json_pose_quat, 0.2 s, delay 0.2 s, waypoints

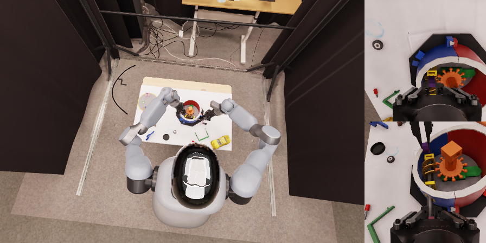R 478 -71 51, -10 53 -84, 97 -12 -19, 11. L 492 55 98, -5 -41 -91, 99 -14 0, 13. Camera -1 42 1400, 31 2 -95, 10 -99 1
{"right": {"position": [0.478, -0.071, 0.051], "rotation": [0.245, -0.737, -0.615, -0.138], "gripper": 0.011}, "left": {"position": [0.492, 0.055, 0.098], "rotation": [0.140, 0.737, 0.642, -0.159], "gripper": 0.013}}

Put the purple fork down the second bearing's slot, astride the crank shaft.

{"right": {"position": [0.478, -0.071, 0.050], "rotation": [0.246, -0.736, -0.615, -0.139], "gripper": 0.000}, "left": {"position": [0.493, 0.056, 0.094], "rotation": [0.141, 0.734, 0.644, -0.162], "gripper": 0.001}}
